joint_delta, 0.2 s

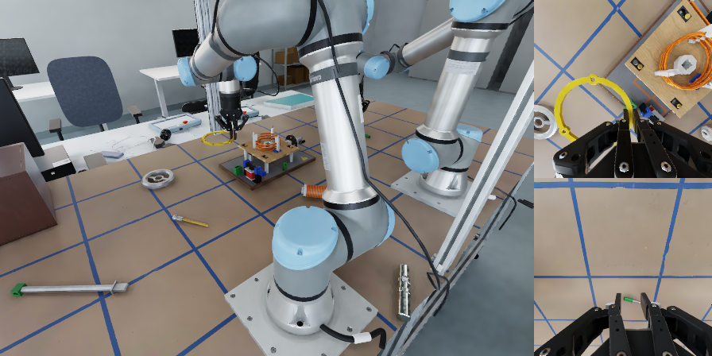R joints 77 -93 124 -128 -109 -105, 440 -425 158, 1 -34 -94, 100 3 0, 34. L joints -98 -111 -90 -68 90 36, 595 152 165, 0 0 -100, -71 -71 0, 10. Camera -235 641 579, 66 -52 -54, -63 -78 -1

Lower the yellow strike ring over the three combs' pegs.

R500500500500500500499 L391501567432506459490
